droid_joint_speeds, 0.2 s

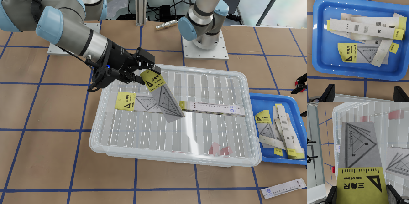R joints 97 -84 106 -126 -38 18, 494 38 326, 3 80 -59, -5 -59 -80, 74. L joints -54 -101 -94 -76 87 -55, 533 577 229, 0 -5 -100, 100 0 0, 88. Camera 870 7 830, -49 6 -87, 2 100 6

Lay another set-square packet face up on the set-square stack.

[-0.24, -0.06, 0.14, 0.23, -0.10, -1.35, 0.30, -0.03, 0.00, -0.02, 0.05, 0.05, -0.02, 0.00]
